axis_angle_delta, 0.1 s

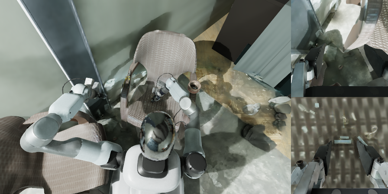R 623 19 19, -8 47 -88, 98 -14 -16, 40. L 449 393 323, 45 -14 -88, -17 -98 7, 62. Camera -144 37 1393, 50 3 -87, 10 -99 2

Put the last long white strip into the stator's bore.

right position: -0.5 -0.1 -0.6; rotation: -0.27 0.55 0.79 0.7; gripper: 2.1
left position: 0.0 0.0 0.0; rotation: 0.72 -0.01 -0.69 0.1; gripper: 6.2
